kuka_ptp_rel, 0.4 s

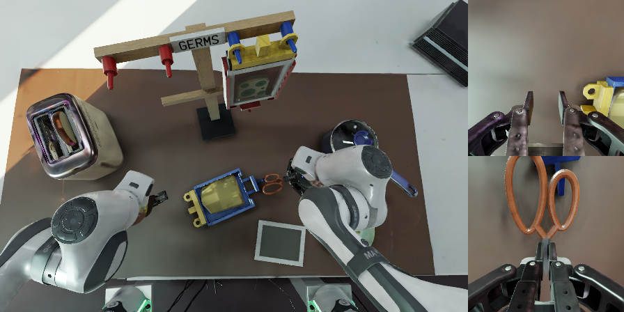R joints 6 5 10 -129 18 134 -99, 495 -204 58, -7 22 -97, 97 25 -2, 8. L joints -6 -14 -19 -143 -6 131 -40, 417 250 93, 0 0 -100, 39 -92 0, 36. Camera 470 4 763, 15 -2 -99, 0 -100 2

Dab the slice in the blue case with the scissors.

R: PTP_REL {A1 -1.44, A2 -0.20, A3 -1.59, A4 -1.22, A5 -5.93, A6 2.31, A7 3.94}
R: GRIP(0.0)
L: GRIP(35.4)
